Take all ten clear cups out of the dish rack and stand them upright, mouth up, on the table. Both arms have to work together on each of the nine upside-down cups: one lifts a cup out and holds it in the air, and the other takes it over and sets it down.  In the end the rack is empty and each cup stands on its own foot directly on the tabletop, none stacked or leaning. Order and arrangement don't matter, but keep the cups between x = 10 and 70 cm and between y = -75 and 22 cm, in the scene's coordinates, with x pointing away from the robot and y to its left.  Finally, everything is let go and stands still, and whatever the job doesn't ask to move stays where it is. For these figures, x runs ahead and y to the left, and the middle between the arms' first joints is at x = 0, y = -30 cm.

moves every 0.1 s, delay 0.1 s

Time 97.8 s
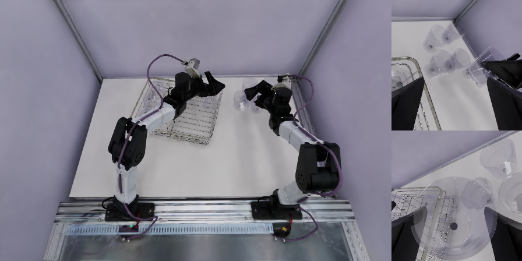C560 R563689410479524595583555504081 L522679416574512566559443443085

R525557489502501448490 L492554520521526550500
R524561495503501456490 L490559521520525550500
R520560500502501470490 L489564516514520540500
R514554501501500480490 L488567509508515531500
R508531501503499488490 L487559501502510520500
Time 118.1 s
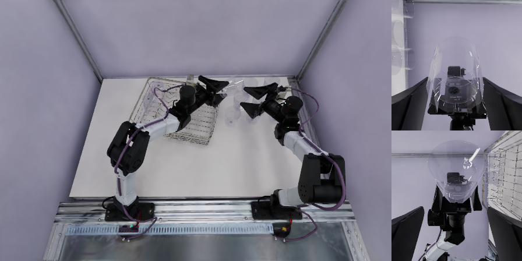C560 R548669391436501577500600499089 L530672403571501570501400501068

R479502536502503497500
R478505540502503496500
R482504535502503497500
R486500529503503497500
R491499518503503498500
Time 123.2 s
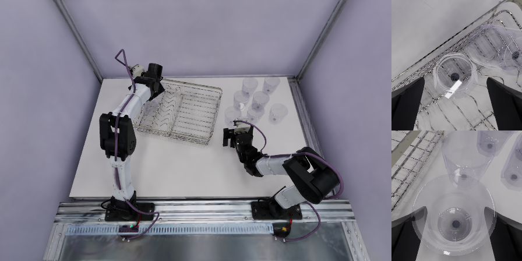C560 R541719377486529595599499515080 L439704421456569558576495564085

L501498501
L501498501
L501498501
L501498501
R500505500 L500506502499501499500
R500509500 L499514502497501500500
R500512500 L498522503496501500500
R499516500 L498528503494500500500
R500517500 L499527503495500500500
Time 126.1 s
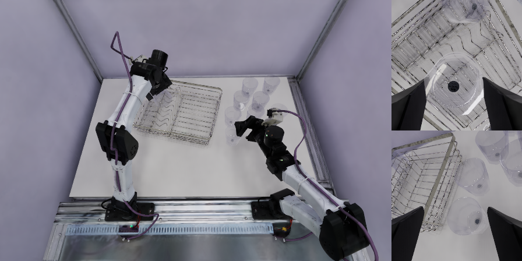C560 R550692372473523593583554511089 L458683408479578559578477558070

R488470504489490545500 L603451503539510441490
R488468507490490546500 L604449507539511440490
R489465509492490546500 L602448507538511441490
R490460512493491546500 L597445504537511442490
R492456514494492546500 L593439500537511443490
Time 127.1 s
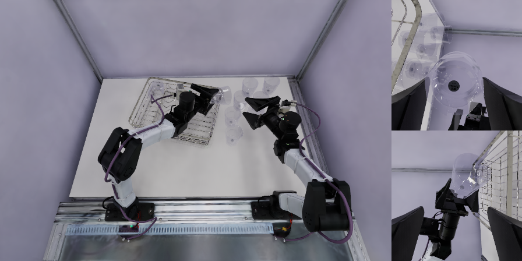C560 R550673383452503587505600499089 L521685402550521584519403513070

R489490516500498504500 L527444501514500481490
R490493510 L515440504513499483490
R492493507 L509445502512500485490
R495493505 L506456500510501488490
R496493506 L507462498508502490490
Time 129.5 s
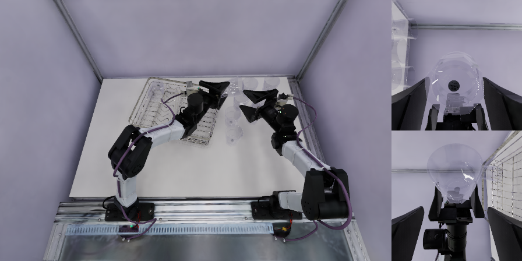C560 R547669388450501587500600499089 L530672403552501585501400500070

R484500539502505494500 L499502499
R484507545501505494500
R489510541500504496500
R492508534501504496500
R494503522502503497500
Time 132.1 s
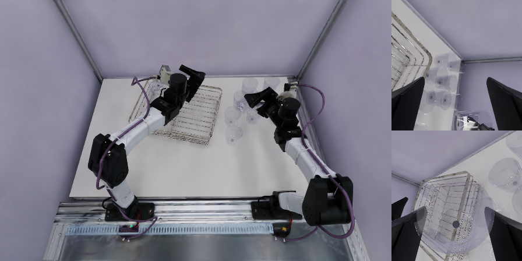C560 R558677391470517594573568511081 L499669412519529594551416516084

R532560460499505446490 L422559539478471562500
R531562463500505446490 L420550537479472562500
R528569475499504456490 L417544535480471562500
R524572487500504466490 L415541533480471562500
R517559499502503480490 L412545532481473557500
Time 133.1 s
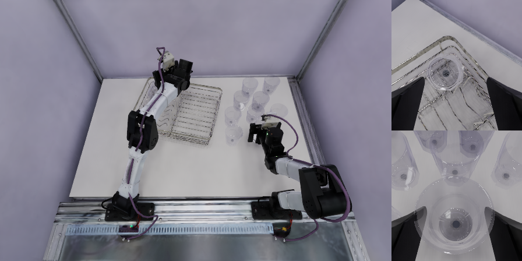C560 R572717381497533594600498504081 L456696440437533570576509564084

R499500496503499503490 L485516503500495508500
R499504494 L488508502501495506500
R498507492 L488503501501494505500
R498509491498499502490 L487504499500494505500
R498509492498499502490 L487505498499494506500
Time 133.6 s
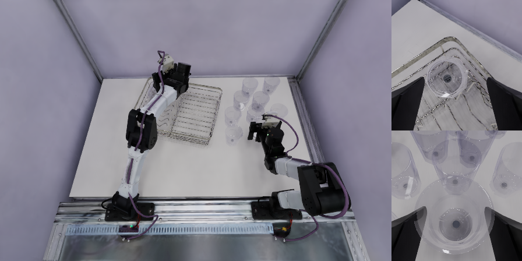C560 R572715382496527596600498504081 L454700441436531571576512564084

R498504495 L487505498499494506500
R498499499 L488506499499494505500
R498497501 L491507500499496504500
R498497501 L494508501499497502500
R498497501 L497506501
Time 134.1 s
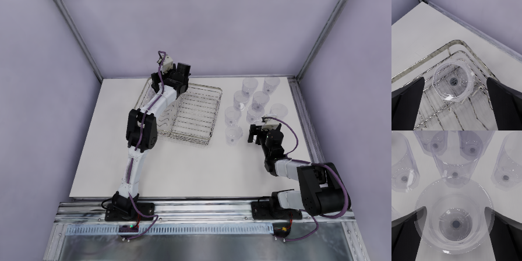C560 R572718380496529595600498505081 L452700441432528568573515567084

R499498500
R499498500 L502498501
R500498500 L502497500
L502499499
L501501498
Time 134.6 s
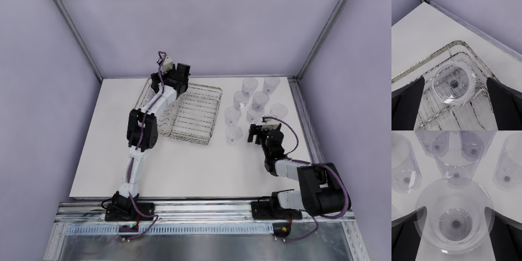C560 R571717380495529596600500505081 L451700441431527567572515568084

L501502498
L501502499
L501501499
hold
hold
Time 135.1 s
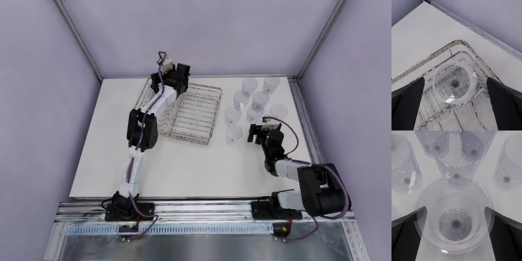C560 R571717380495528596600500505081 L451701441431527567572516568084

hold
R500505500 L499508500499501501500
R500509500 L496515501498501503500
R500513500 L493522502497501504500
R500517500 L491524503497501505500
R500515500 L490521505498501504500
R500510501 L489520505497501504500
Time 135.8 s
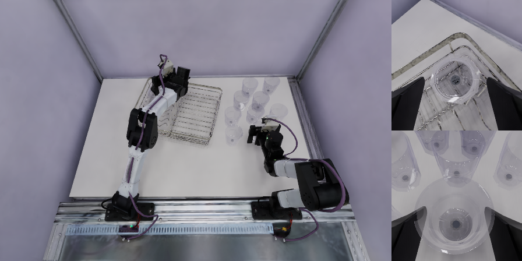C560 R571720380495529596600500505081 L450706440430528566572520567084

R500505501501500500514 L491517505498501504500
R500504501500500500509 L494515504498501503500
R500504500499500500508 L497514503498501502468
R500507499 L498512502498501502468
R500504495497500499500 L498511502498500502476
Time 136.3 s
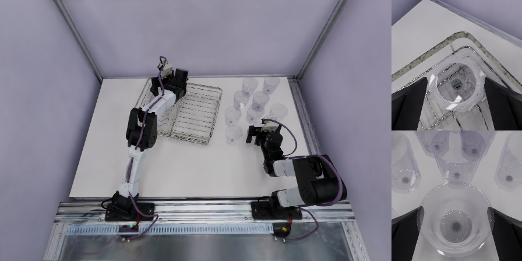C560 R571720381495526596600500505089 L448709441430527566571522566073

R501499492497500499500 L498510502498500502485
R501489486497500499500 L502501498498500502485
R502482480496500499500 L505492494498500502485
R501476473495500499500 L510471487
R501476469492500499500 L512450479
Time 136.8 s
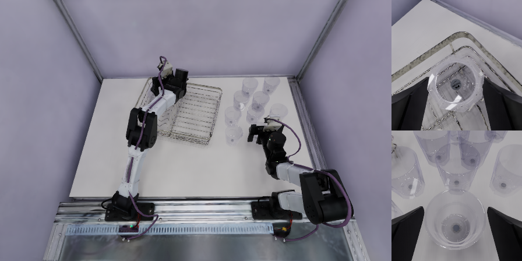C560 R571710378495520598600500505089 L448709441430527566571523566069

R495478473488499508500 L517424471500500500490
R489478480485498517500 L521398465504500497490
R485484488483497528500 L537389459510505484490
R483493492482495535500 L550389453515509472490
R482497494482495540500 L560416451517514460490
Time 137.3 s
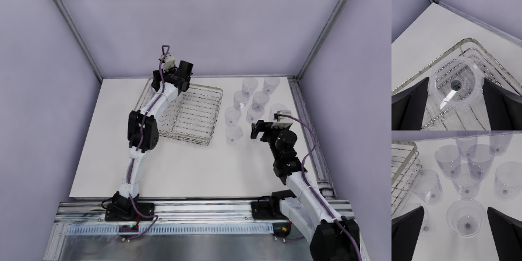C560 R569693372489518598598517508089 L454691434431531566573524564069

R479492497484494543500 L563442456517517452490
R475484500487493545500 L562468463516518447490
R474480503489493546500 L565484471516518445490
R474478504490493546500 L571486479518519442490
R474474506492494547500 L578480483521519439490
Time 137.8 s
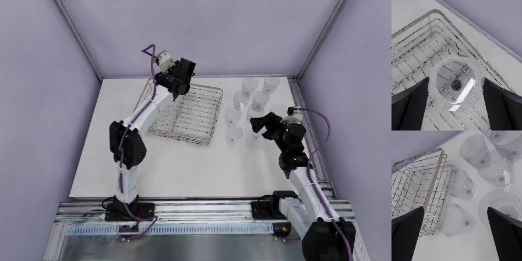C560 R564688372475523594578562506089 L472678417464547580582476551069

R475468508494494547500 L584470483524521437490
R476463511495495547500 L586459483527520435490
R477461513496496546500 L585451483528520434490
R477461515496496546500 L585446483528520433490
R474460520497497540500 L588442482528520435490
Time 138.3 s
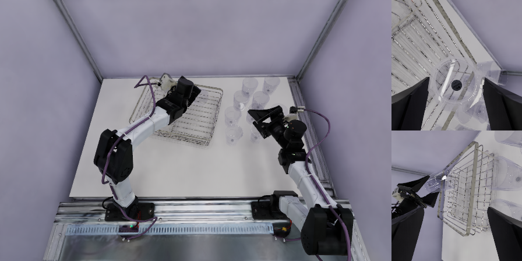C560 R557680375461513591534594501089 L495686408507544589559426532069

R472460524498497534500 L590438479527520437490
R475467525499498523500 L582436482524516449490
R484471526501501514500 L571446485520513460490
R492479523502503507500 L549457489514508473490
R495487521502503503500 L534459494512505481490
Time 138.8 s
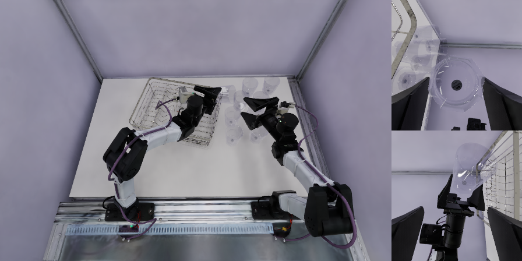C560 R548672382454503589502600498089 L523683403537516591517402511069

R498492515501503502500 L521455498511503485490
R499494511 L513452499511502487490
R500494508 L509456499510502488490
R500494507 L507461498509502490490
R499495507 L507463498508502490490
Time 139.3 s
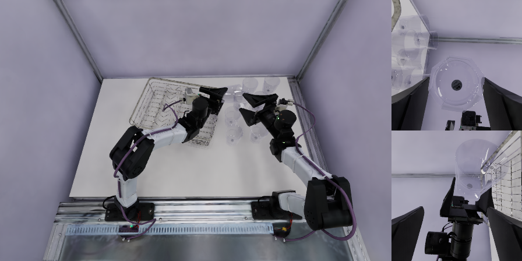C560 R547670385455501589500600499089 L528681402540511591510401508069

R499495506 L507464498508502491490
R499496506 L507466497507502491490
R500499504 L505473497506502493490
R501502502 L503483497504502495490
R500503501 L501491498502501498490
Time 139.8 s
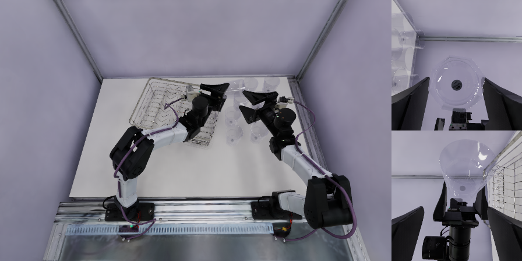C560 R547668386457499590500600500089 L530674402541503591503400502069

R500503500 L500496499
R500503499 L499498499
R500503499
R500503499
R500503499
R500502499
R500502499
hold
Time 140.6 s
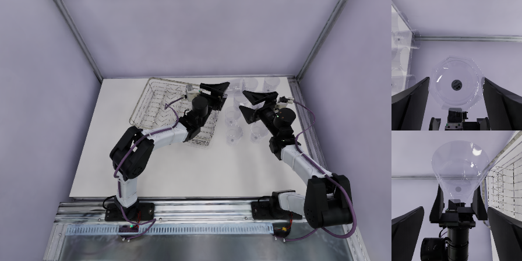C560 R547669386457500590500600500089 L530673402541501591502400501069

hold
hold
R496502513
R493503527500501502500
R488502540
R485496545502501502500
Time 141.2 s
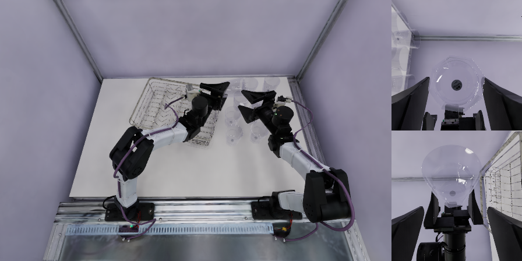C560 R546672391457504590500600496089 L530672402542501591501400501069

R487487539505501502500 L500502500
R489484533506502501500 L502501498
R493489522504502501500 L504500497
R495492515503502501500 L503500497
R497492509503501501472 L502499499
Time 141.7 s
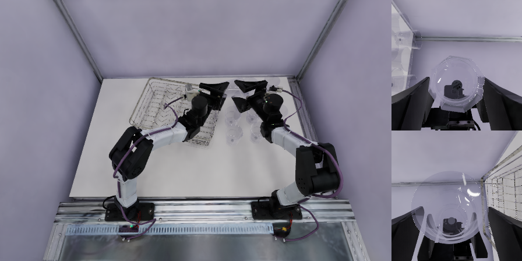C560 R541672403456503590499600496089 L530673402541502591502400501069

R499492507503501501472
R499494505503501501478 L499498501
R499495504502501501481
R499495504502501501481
R500495504502501501481
R500495504 L499498501501500499522
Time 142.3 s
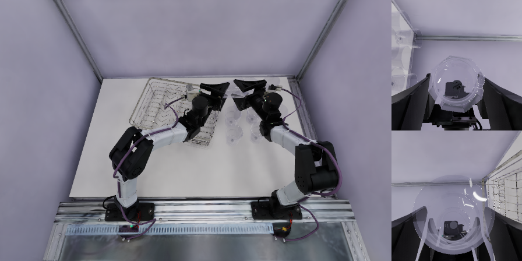C560 R540671404456502590499600497080 L530673402541503591503400502069

R501495503 L500498500501500499522
R506495510 L498499493501501499519
R510493515 L494504487
R530500507503501494490 L487504472
R547510495502501487490 L480506458498500502500
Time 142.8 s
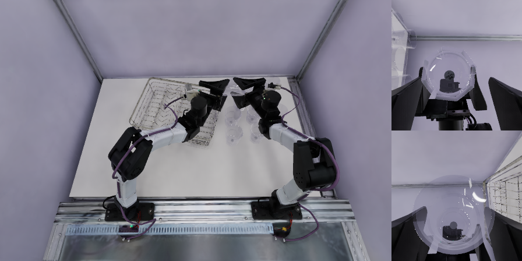C560 R541671408457502590498600497081 L529669401542498591499400499090

R562516475503502472490 L477502454497500503500
R563522459503501458490 L476498457496498504500
R555523447502499448490 L479500471496497505500
R549525445502498443490 L482512481494496507500
R549535447499499441490 L489531494491496510500
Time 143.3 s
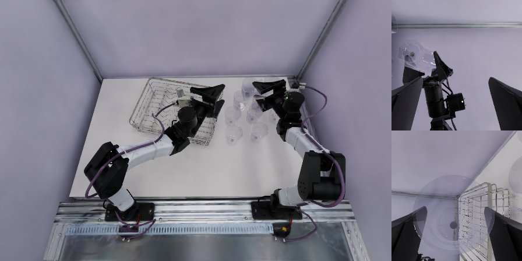C560 R565673402469510595533595500081 L522654382545489589491401492090

R551547449496500440490 L495547503489496513500
R553553451494501439490 L499552506489496513500
R555553452495502439490 L500550506490496512500
R557557455496503439490 L500548506490496511500
R558560458497503439490 L500547506491497511500
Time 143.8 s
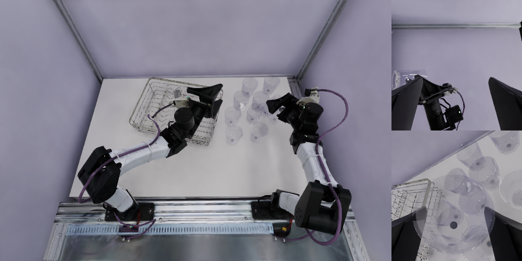C560 R584683387487524596585553498081 L520653380544490589492401493090

R551570471497502449490 L500543506491497511500
R543575484499501459490 L501534506493498509500
R527563498501499473490 L501523505495499506500
R515548507504498482490 L501512503498500503500
R508521511508497488490 L500503501
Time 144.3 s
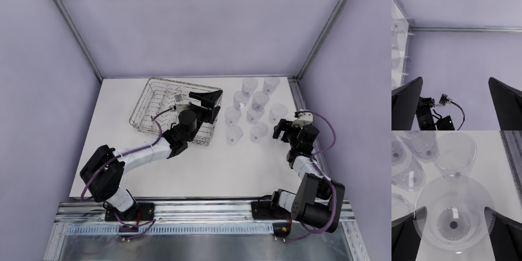C560 R599714378504537593599509492081 L520664381542501591501400501090

R505503512511497490490 L499498501
R503494507510498493490 L500496500
R500494501507498494490 L500496500
R499496497504498496490 L501496499
R498501494502498497490 L500496500
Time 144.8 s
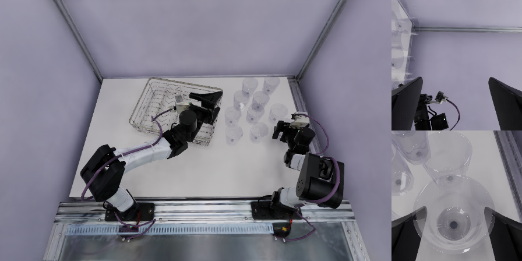C560 R602717382506530595600503493081 L520665381542502591502400501090

R497504493500498498490 L500496499
R497505492 L500496500
R498505493 L500496500
R498501496 L500497500
R498497499 L500498500
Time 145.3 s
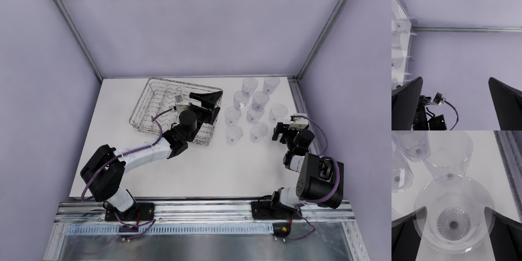C560 R601719381506530595600501493081 L520665381542502591501400501090

R497496501
R498496501
R498497500
hold
hold
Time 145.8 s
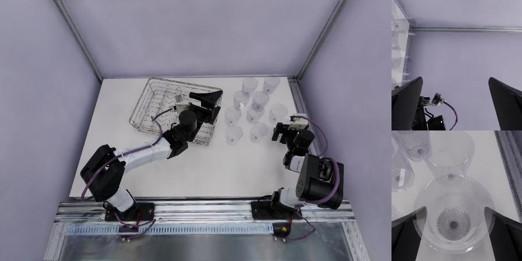C560 R601718381505529596600500494081 L520664381542501591501400500090

hold
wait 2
R501506500
R501510500
R500513500
R500516500
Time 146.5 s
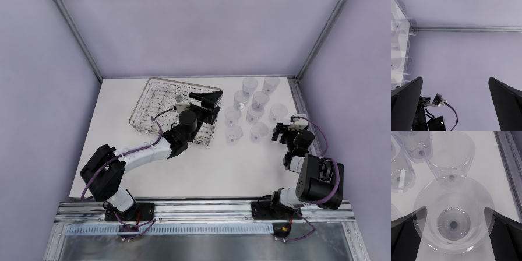C560 R601718381505528596600500495081 L520664381542501591501400500090

R500514501
R501510501
R501506502501500500514
R501504501500500500510
R500504501500500500509
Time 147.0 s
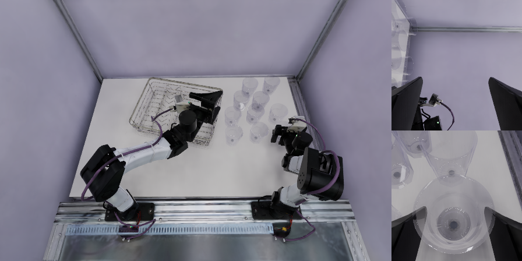C560 R601721381505528596600500495084 L520664381542501591501400500090

R500506500
R500502495497500501500
R500499490496501501500
R498486481496500502500
R499474474496501501500
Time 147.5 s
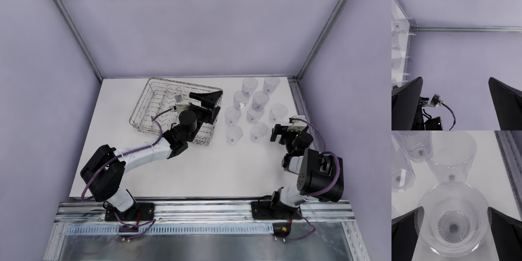C560 R600718381505525597600499496089 L520664381542501591501400500090

R498462465495501502500
R497460458491500503500
R496465460488500504500
R496468465486500505500
R495487473485499506500
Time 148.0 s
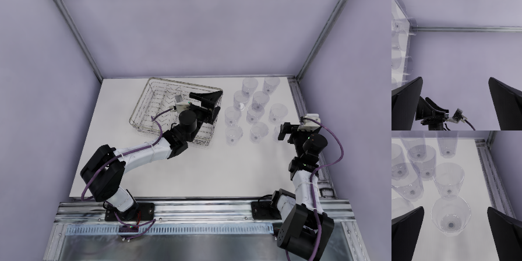C560 R601693370507515599600495494089 L520664381542501591501400500090

R495502478484499507500
R497513484485499507500
R497513490488499506500
R498508494492500504500
R499504496495500502500
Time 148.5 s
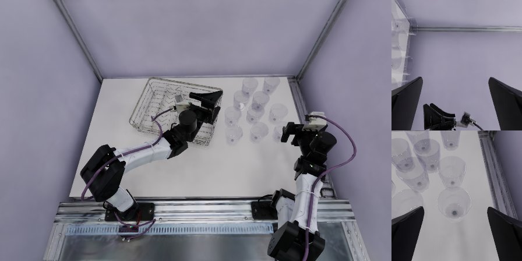C560 R600690364505525597600499495089 L520664381543501591501400500090

R500501497496500501500
hold
R501498499
hold
R501502500
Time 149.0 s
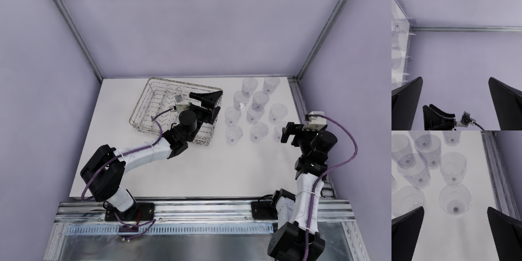C560 R599689364504528596600500496089 L520664381543501591501400500090

R501503500
hold
hold
hold
hold
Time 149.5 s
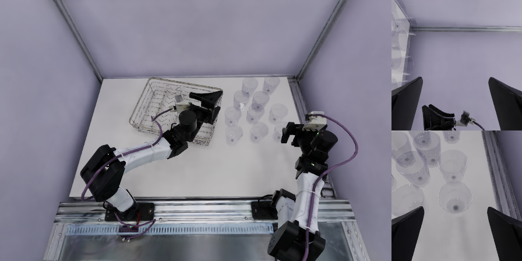C560 R600690364504529595600500495089 L520664381543501591501400500090

hold
hold
hold
hold
hold
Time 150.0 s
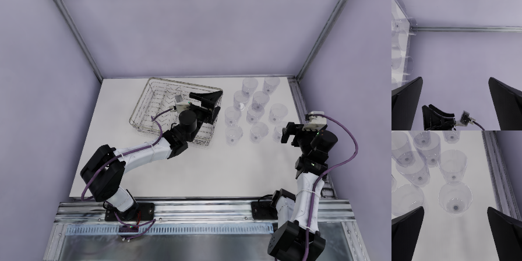C560 R600690364504529595600500495089 L520664381543501591501400500090

hold
hold
hold
hold
hold
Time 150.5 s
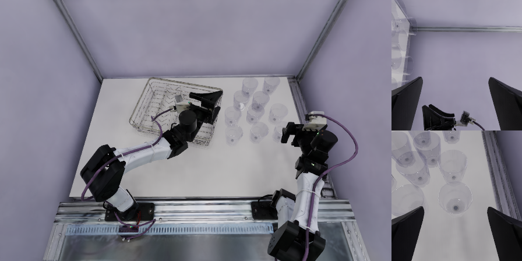C560 R600690364504529596600500495089 L520664381543501591501400500090

done
